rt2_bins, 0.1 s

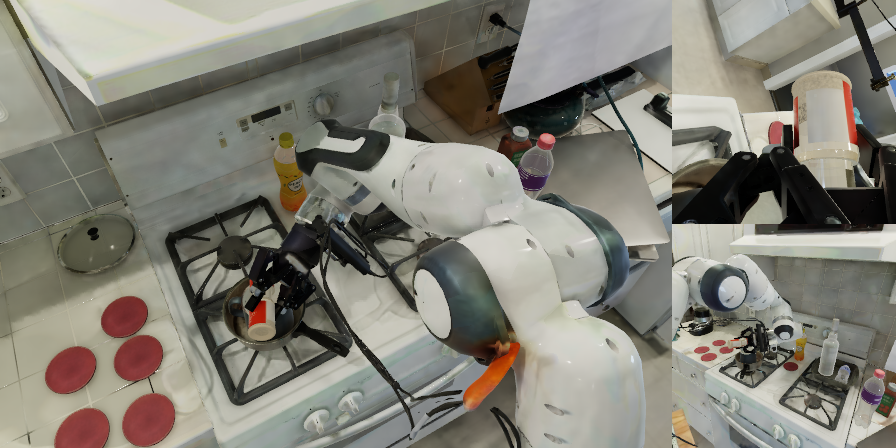R 431 310 173, -69 66 -30, 15 54 83, 45. Camera -4 260 959, 60 -11 -79, -18 -98 0

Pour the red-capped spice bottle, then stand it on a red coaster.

0 128 128 129 128 129 128 242
